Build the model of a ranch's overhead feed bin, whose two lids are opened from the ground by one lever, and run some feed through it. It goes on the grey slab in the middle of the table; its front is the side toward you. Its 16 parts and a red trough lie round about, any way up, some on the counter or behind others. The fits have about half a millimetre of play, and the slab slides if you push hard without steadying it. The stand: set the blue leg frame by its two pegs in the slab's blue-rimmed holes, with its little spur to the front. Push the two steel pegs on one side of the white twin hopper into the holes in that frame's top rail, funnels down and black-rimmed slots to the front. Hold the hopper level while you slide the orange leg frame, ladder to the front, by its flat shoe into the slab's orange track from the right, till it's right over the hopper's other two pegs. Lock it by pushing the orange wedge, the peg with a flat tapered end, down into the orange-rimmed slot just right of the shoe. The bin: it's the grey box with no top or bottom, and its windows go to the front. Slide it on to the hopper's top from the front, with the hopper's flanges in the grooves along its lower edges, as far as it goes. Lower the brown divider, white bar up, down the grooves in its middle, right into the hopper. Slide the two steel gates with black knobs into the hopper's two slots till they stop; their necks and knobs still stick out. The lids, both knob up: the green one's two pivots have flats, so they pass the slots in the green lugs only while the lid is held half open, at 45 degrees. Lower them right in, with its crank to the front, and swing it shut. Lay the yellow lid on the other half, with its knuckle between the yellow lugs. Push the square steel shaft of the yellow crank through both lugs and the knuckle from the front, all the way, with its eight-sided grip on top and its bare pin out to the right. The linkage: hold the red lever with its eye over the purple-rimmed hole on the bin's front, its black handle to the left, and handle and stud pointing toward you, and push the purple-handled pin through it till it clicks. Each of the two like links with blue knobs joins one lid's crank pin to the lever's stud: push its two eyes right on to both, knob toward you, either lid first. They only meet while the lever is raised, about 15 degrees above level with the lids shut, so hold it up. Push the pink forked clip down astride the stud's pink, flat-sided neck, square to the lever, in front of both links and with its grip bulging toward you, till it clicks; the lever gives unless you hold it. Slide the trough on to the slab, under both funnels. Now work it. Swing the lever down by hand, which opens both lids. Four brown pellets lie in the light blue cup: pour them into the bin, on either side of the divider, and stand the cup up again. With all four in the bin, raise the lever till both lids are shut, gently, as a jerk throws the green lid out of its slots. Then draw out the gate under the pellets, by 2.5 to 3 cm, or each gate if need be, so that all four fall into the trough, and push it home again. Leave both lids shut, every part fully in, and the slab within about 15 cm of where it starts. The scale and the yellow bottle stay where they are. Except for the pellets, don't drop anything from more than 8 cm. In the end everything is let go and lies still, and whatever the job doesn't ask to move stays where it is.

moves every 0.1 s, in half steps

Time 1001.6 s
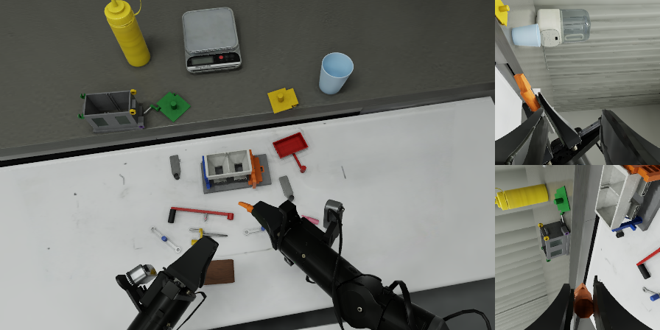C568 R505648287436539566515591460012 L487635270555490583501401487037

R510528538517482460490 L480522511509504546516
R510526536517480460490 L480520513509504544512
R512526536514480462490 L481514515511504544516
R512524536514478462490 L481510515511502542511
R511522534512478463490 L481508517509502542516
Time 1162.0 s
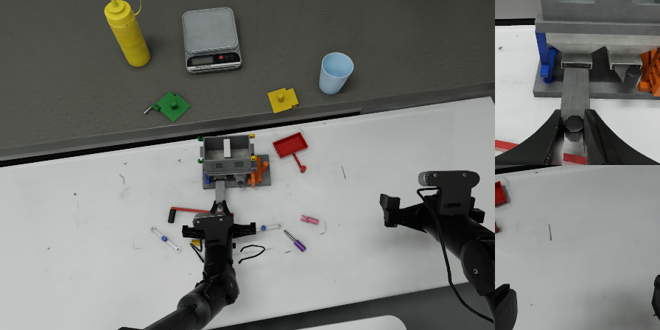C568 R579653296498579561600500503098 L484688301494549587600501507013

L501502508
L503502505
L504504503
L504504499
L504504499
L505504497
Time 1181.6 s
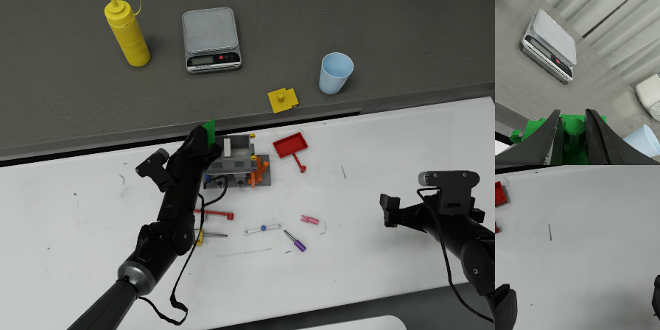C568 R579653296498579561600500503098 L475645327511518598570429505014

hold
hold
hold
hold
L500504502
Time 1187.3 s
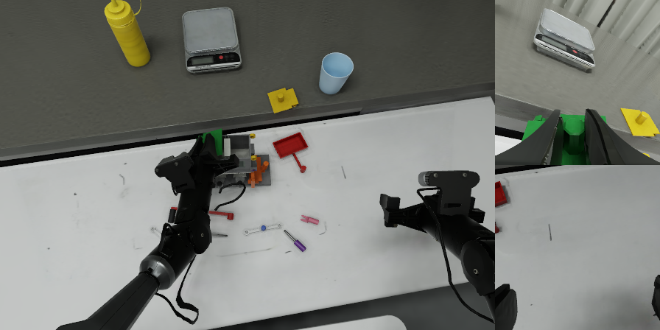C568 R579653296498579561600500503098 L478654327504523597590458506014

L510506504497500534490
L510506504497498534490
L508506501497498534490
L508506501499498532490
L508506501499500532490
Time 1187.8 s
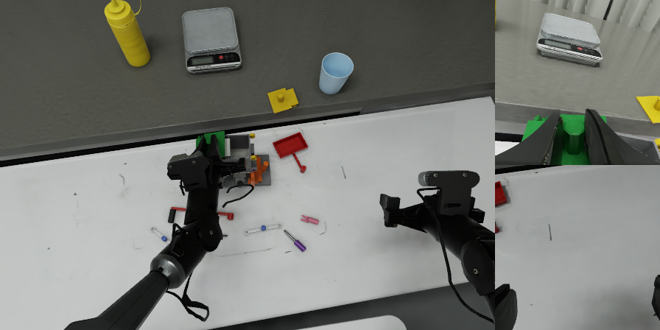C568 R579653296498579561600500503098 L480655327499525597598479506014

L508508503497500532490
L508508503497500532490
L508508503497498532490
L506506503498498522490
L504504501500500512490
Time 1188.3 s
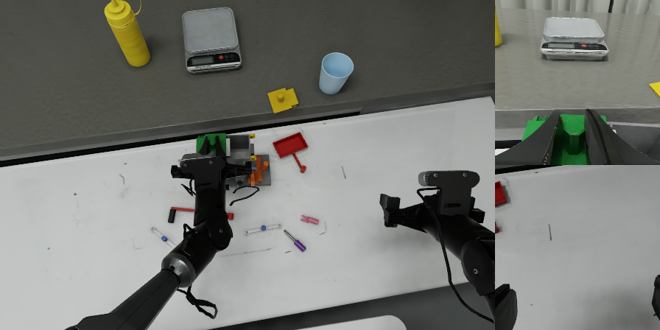C568 R579653296498579561600500503098 L481657328494525597600498507014

hold
hold
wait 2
R478504523502498498495 L502500502500502502514
R459506544506496499495 L502500502500502502510
R461504542506496499500 L502500500500502502507
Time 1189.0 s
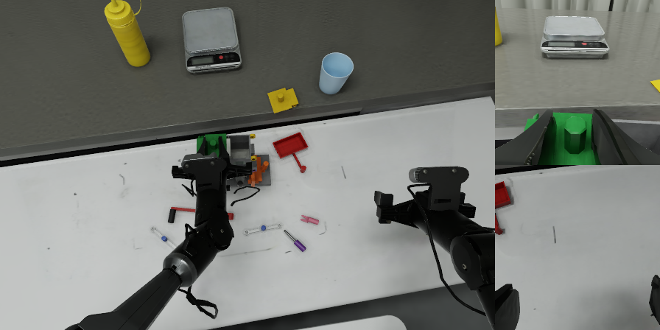C568 R576654298498579561600499505095 L481657328494525596600499507024

R457502552510496500491 L503494492
R452500559512496498492 L505492485
R447500566514496498500 L503492480
R444498570516494499491 L502484472
R442498570516492499491 L504480464
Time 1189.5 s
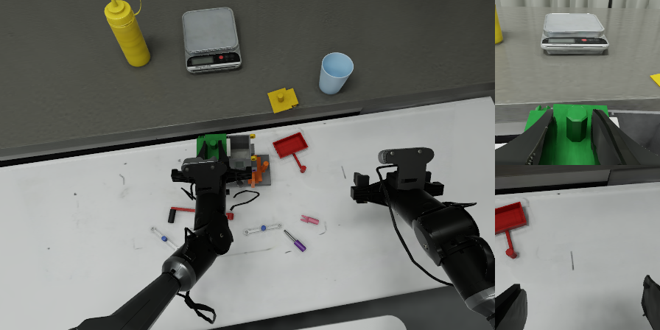C568 R566657310497576565600497508081 L481658325494526596600500506024

R440496569518492499500 L502480460
R438492569519492497492 L491478452494504499512
R436488569521490497492 L482478447486508500512
R439486563521490497500 L478478446482510501506
R439484563522490500492 L476486446477518502514
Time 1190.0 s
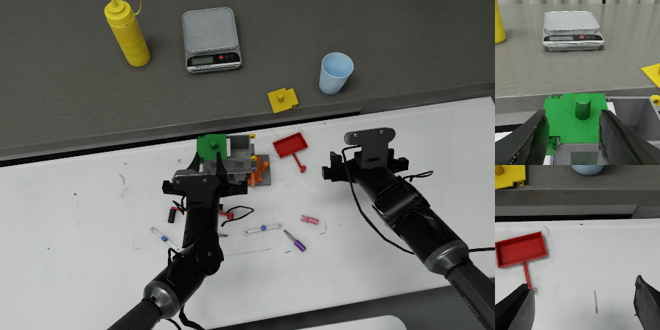C568 R554660324494570572599494514070 L480652316498531595600501501038

R437482565522490500492 L472492445475524504514
R444480558520490499500 L475498451475524502507
R444476558520490499492 L482500450478528500514
R444472560523490498492 L486502447478530498514
R449468555522492500495 L491504452480530499507
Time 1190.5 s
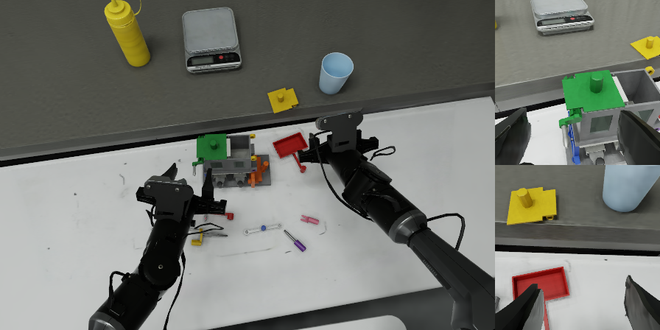C568 R541662336489562578598492520057 L473649306512542590599503486062

R448464557522492500491 L494502450486532498514
R448460559522494500492 L496502449489534494514
R450456561523494498500 L500502449489534490507
R450456559523496498500 L502500448494534489514
R455456556523496498500 L504498448498532489514
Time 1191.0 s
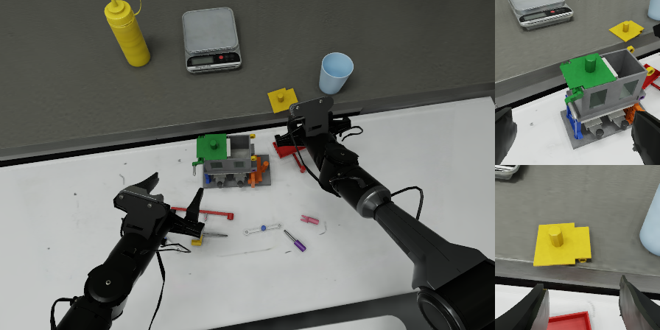C568 R530664348484556581596490526050 L468646298526545585595504469082

R462454549520498499500 L506496452502530488507
R471450540518500499500 L512494461503526484500
R488444524516502499500 L523498473499522482500
R497448518514504498500 L526498476499518482509
R500452514512504498500 L524496474499518482509
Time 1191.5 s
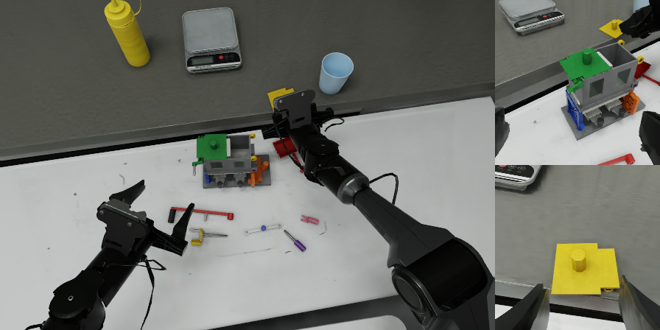C568 R522667355481553583595488530050 L464644291533542584592507460096

R500454514512506498500 L524494474501516482505
R500454512512506498500 L524494476501516480500
R502450512512506498500 L526496478501516480500
R504446511512506498500 L526496480499516480500
R506444511513506496500 L527494480499516480500
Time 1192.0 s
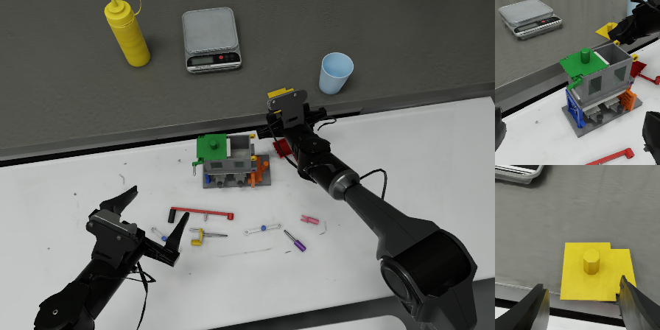C568 R519671357480554582594487531050 L462642288536539585590508458098

R506446511513506496500 L527494480500516478500
R509442509512508498500 L530498487499514480500
R513438506512508500500 L532500491497514479500
R517434505512508500500 L533500495497512479500
R518432503512508500500 L533498495497512479500
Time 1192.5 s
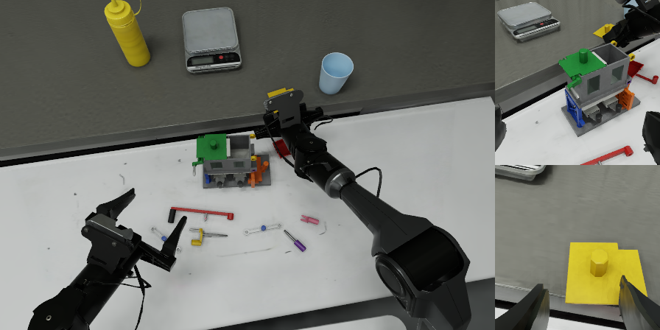C568 R518672358480554582594487532050 L461642286537538585590509457098

R518432503512508498500 L535498495495512479500
R517432505512508498500 L535498495495512479500
R516436503512508500500 L531500495495510481500
R512450502510506502500 L525502496497508483500
R506472501506504501500 L517502497498506488500
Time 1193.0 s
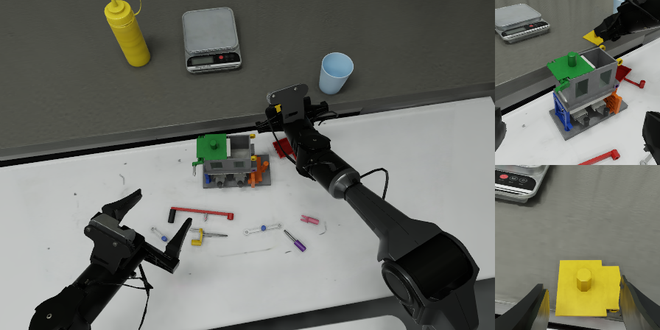C568 R519664358482550585595485528050 L464642286543537583588503453098

R502492500 L510500500499504492500
L506496501499500494500
L502496502
L500494502
L497494504501496494500
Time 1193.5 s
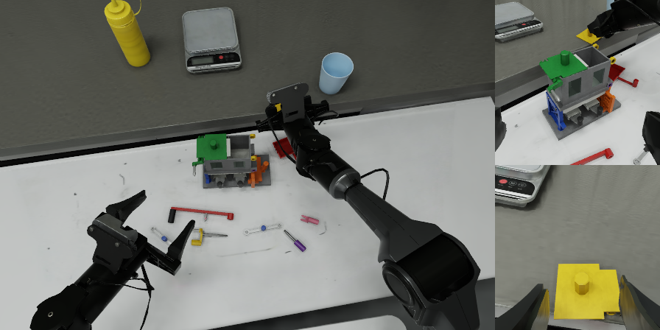C568 R519664358483549585595485528050 L466642285545537582587502451098

L497494504501496494500
L497494504
L499494504501498494500
L499496504
L500494502
L500494502
L500494502
L502494502
L502494502
L500494502501496494500
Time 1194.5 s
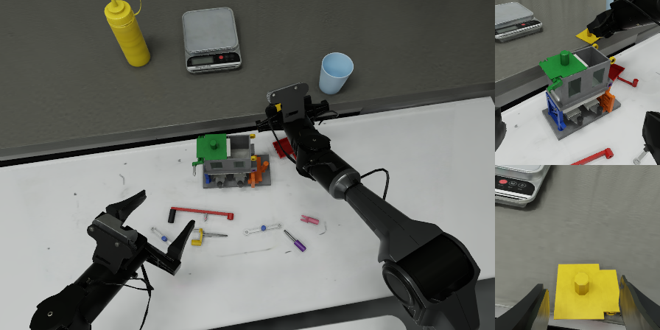C568 R519663359483549585595485528050 L465642285545537581587502451098

L500494502501496494500
L500494502501496494500
R500510512500500500484 L497494504501496494500
R500520522500502500484 L497494504501496494500
R499526532500502500491 L497494504501496494500
R500528536 L500496502501496494500
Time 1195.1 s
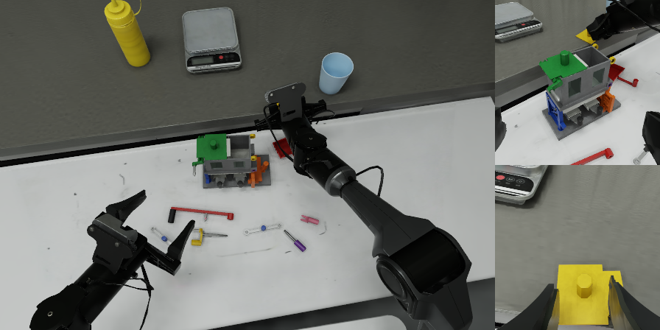C568 R519667361483549585595485527034 L465642285545537581587502451098

R503518529 L500496502501496494500
R502512525 L497496504501496494500
R500508522 L500494502501496494500
R498506522 L500494502501496494500
R501504516 L500496502501496494500
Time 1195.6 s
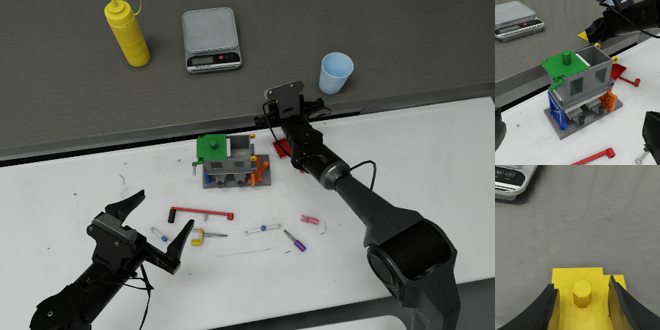C568 R519670365485550585595484526034 L465643285544537582588502452098

R501504516 L502494502501498494500
R499504518 L502494502501498494500
R499502518 L502494500501498494500
R499502516 L502494500501498494500
R500504514 L502494502501498494500
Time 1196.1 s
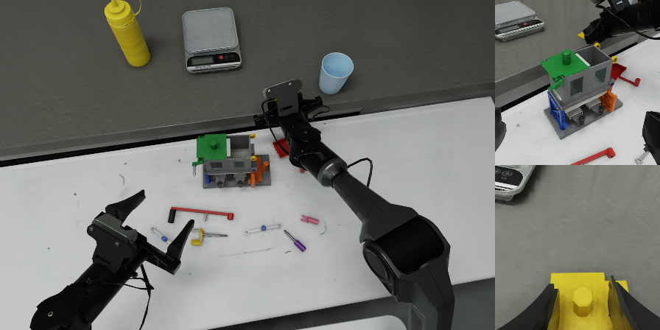C568 R518671367485549586595484526034 L465643285544537582588502452098

R500504512 L500494502501498494500
R501502508 L500494502499498494500
R503504507 L500494502499498492500
R503504507 L500494502499498492500
R503502507 L500494502501498494500
R503502507 L500494502499498494500
